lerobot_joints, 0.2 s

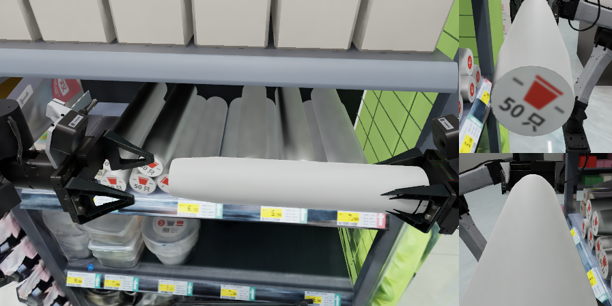R joints 29 57 72 -11 -61 4, 147 -153 181, 0 100 3, 100 0 -1, 50. L joints -21 55 73 -19 69 0, 148 179 171, 0 -100 -1, -100 0 2, 87. Camera -175 17 469, 79 7 -61, 8 -100 0
{"right_j1.pos": 29.3, "right_j2.pos": 56.7, "right_j3.pos": 72.4, "right_j4.pos": -11.4, "right_j5.pos": -60.7, "right_j6.pos": 4.4, "right_grip.pos": 50, "left_j1.pos": -21.1, "left_j2.pos": 55.3, "left_j3.pos": 73.5, "left_j4.pos": -19.4, "left_j5.pos": 68.6, "left_j6.pos": 0.3, "left_grip.pos": 88}

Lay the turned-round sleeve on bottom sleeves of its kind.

{"right_j1.pos": 29.3, "right_j2.pos": 56.7, "right_j3.pos": 72.5, "right_j4.pos": -11.4, "right_j5.pos": -60.7, "right_j6.pos": 4.4, "right_grip.pos": 31, "left_j1.pos": -21.4, "left_j2.pos": 55.7, "left_j3.pos": 73.9, "left_j4.pos": -19.9, "left_j5.pos": 67.8, "left_j6.pos": 0.6, "left_grip.pos": 88}
